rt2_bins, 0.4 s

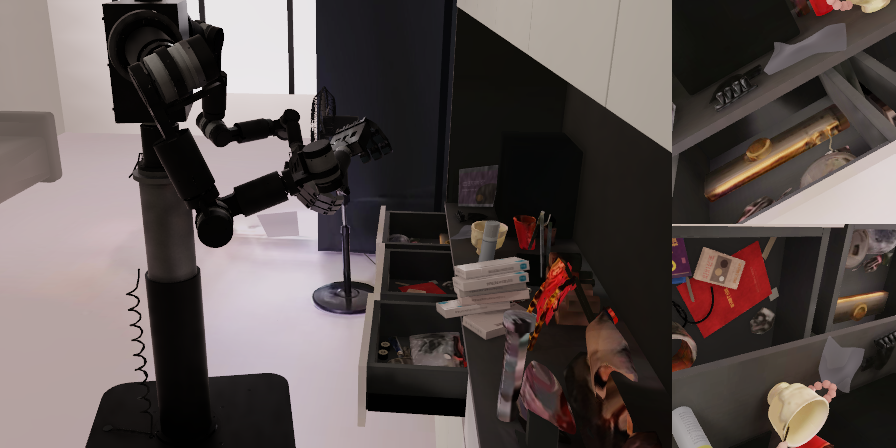R 503 -88 304, 41 8 -91, -78 -49 -39, 114, tips -111 -40 144, -161 -173 131, -136 -195 131, -109 -214 123. L 483 415 120, 91 29 -30, 29 -96 -4, 114, tips -112 41 144, -161 174 130, -136 196 130, -109 215 121. Base. Camera 217 -1841 821, 12 93 -34, 99 -13 0

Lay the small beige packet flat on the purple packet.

0 128 128 128 128 128 128 0 128 128 128 128 128 128 128 128 128 128 128 128 128 128 128 128 128 128 0 128 128 128 128 128 128 128 128 128 128 128 128 144 125 133
